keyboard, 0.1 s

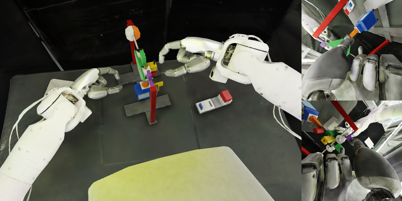R 45 488 334, -79 53 -31, 37 0 -93, 32, tips -51 -75 199, -47 -114 198, -27 -77 97, -7 -79 92, 11 -86 82. L -114 605 349, 81 56 20, -29 9 95, 29, tips -49 74 196, -48 111 194, -27 78 98, -6 80 93, 13 86 84. Camera 800, 0 91 42, 100 0 0

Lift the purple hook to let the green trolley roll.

R> r2 s1 z2 L> a1 z2
